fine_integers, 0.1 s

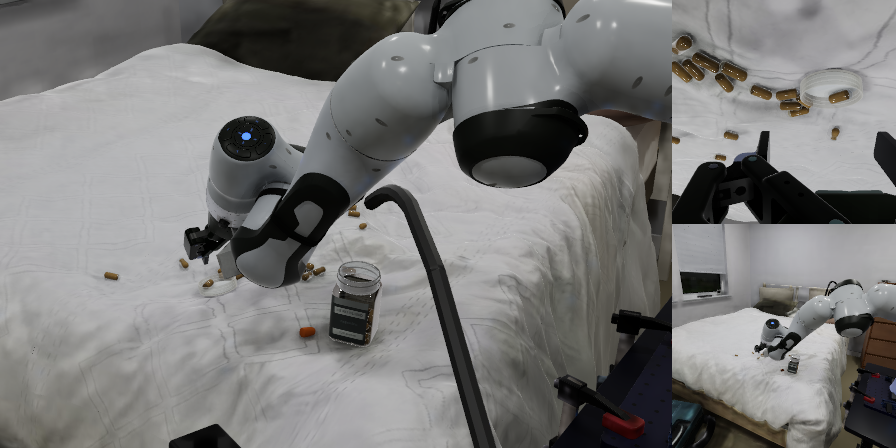R 804 -3 92, 51 -44 -74, 51 85 -16, 78. Camera -73 971 687, 52 -76 -39, -82 -57 0
80436,-283,9206,5815,23797,-4365,7835

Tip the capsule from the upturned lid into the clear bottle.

82198,-67,9105,6715,22940,-4677,7791
